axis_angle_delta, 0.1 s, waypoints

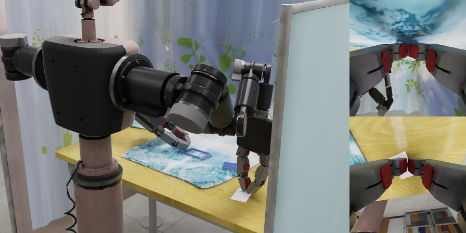R 366 -357 13, -19 0 -98, -23 -97 5, 10. L 528 24 27, 15 -85 -50, 98 18 0, 3. Camera -843 -989 752, 74 59 -33, 62 -78 0

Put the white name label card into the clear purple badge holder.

right position: 0.3 -0.2 -0.2; rotation: 0.01 -0.46 0.89 1.2; gripper: 1.0
left position: -0.1 0.0 0.0; rotation: 0.67 0.00 -0.74 0.9; gripper: 0.3
